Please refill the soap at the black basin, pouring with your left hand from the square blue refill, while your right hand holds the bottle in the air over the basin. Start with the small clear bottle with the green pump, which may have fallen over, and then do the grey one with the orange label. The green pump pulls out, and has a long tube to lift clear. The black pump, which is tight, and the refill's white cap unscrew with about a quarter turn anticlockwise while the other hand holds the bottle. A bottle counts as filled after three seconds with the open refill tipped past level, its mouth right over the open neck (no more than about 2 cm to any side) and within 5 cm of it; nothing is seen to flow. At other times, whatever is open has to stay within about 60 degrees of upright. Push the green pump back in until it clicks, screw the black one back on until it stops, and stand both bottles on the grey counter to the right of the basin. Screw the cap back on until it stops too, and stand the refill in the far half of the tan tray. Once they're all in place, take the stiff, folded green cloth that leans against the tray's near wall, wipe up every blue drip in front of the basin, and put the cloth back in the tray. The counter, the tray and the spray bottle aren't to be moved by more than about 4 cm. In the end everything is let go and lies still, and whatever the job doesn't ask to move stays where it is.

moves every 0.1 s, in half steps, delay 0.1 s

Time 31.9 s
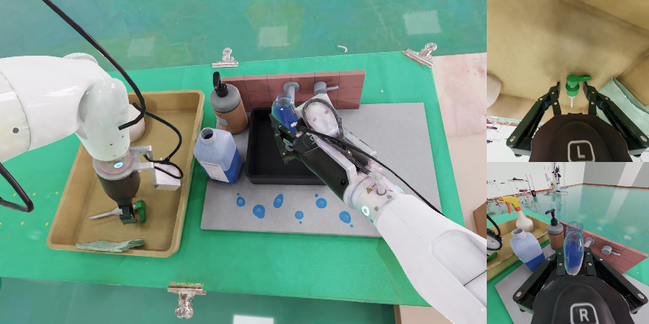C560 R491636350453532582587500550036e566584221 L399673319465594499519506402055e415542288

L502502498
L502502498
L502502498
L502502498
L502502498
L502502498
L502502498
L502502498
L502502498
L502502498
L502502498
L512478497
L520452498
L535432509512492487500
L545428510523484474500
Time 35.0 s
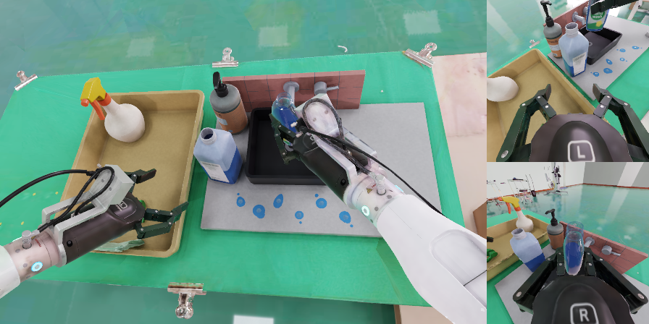C560 R491636350453532582587500550036e566584221 L436649321548560564574513433095e379548219

L552476505522454477500
L558474504518452471500
L554474504516462472500
L548480504514470472500
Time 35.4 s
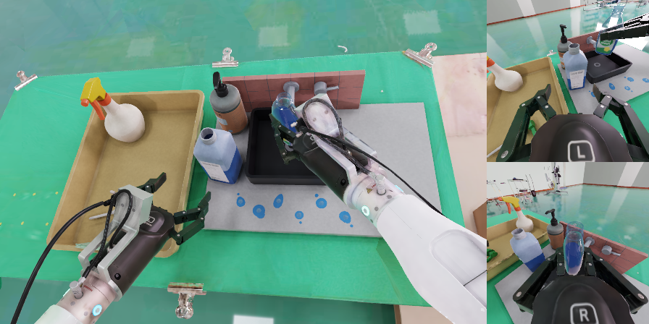C560 R491636350453532582587500550036e566584221 L446645321533542585592507461095e403566194

L526484507509484484500
L511490506503496493500
L500492508
L499496506
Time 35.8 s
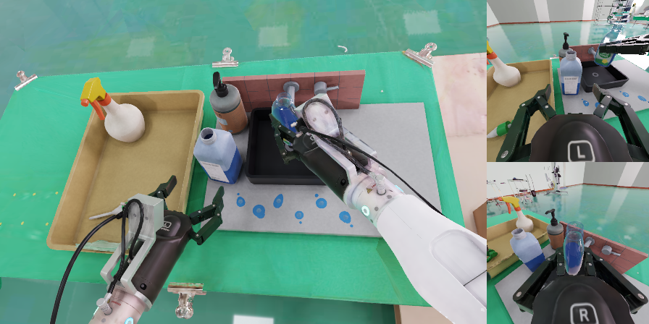C560 R491636350453532582587500550036e566584221 L450644321528535589596499471095e417571189

L501494506
L501494506
L503496503
hold
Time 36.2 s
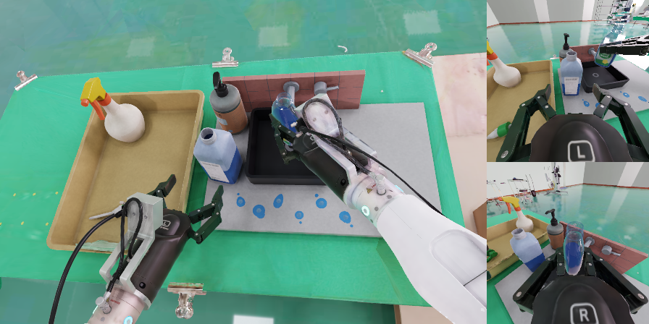C560 R491636350453532582587500550036e566584221 L450643322528535590596499471095e417572190

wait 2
L508512525
L515524548
L522528565
L525534568
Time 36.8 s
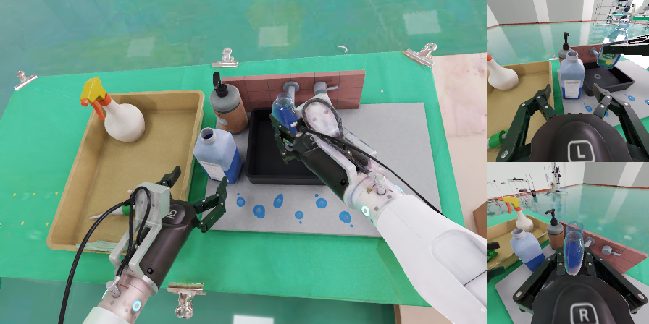C560 R491636350453532582587500550036e566584221 L452646328528535590596499470095e419575196

L522528563
L520522553
L516516535
L514510526
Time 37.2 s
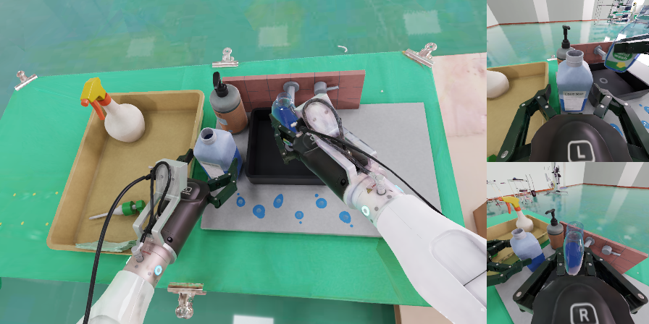C560 R491636350453532582587500550036e566584221 L455652340528535590596500471095e422580207

L508504510502500500460
L505500503502500500460e493500508
L502502500500500500460e488498503
L498500500498498498460
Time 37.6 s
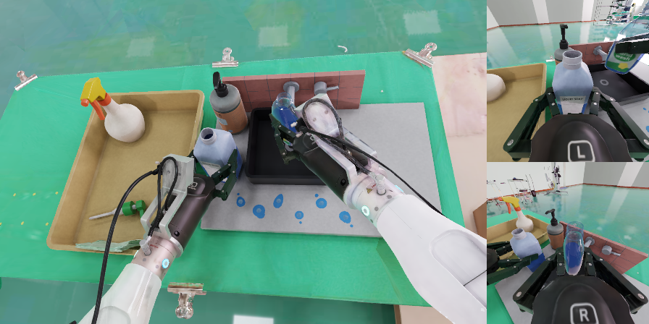C560 R491636350453532582587500550036e566584221 L457652343528534590595500470065e423581210

L498502500500500500460
L498502498500500500460
L500502500500500500460
L500502498500500500460
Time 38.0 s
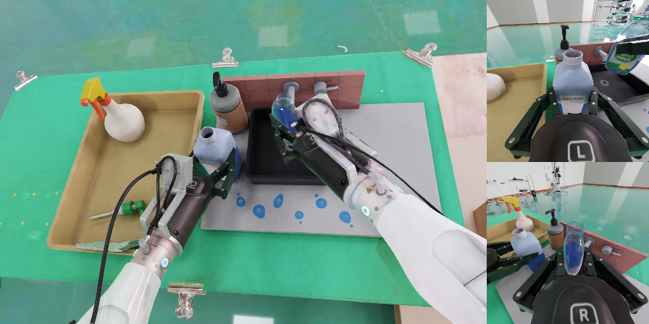C560 R491636350453532582587500550036e566584221 L457652343528534590596500471060e423581210

hold
hold
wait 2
L500476500
L500450500
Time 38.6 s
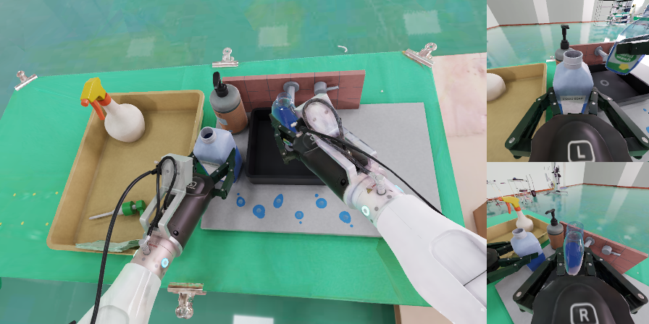C560 R491636350453532582587500550036e566584221 L457652342528534590596500471060e422581210

L501408504505502497490
L501384506511504495490
L504370507523510493490
L508364508531514491490
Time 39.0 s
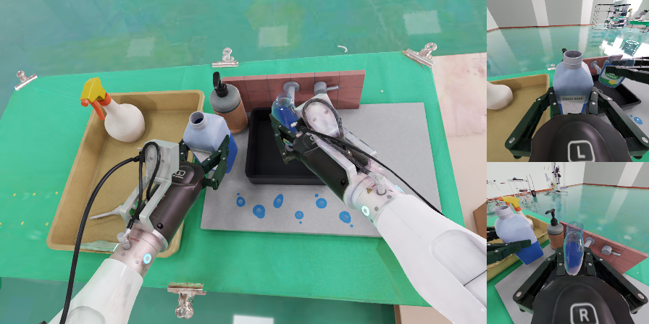C560 R491636350453532582587500550036e566584221 L457635342531530590595499468060e415577204

L509358512533520493490
L513358513533524493490
L526372525529532504490
L542384534524540515490
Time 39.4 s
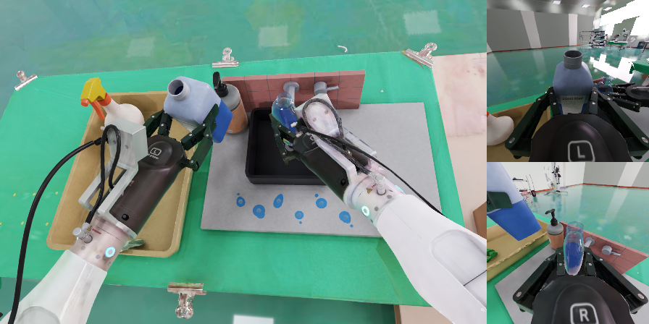C560 R491636350453532582587500550036e566584221 L459610344545510589589503454060e404572209

L548416541519540531490
L550444542517536539490
L547474537513528538490
L539482536512522534490
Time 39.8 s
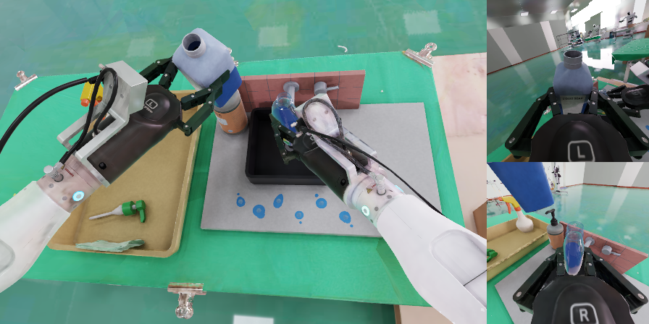C560 R491636350453532582587500550036e566584221 L469597352565513575571526435060e388562228

L545496537513522538490
L549500545516524544490
L551528546520524543490
L549556546522524542490
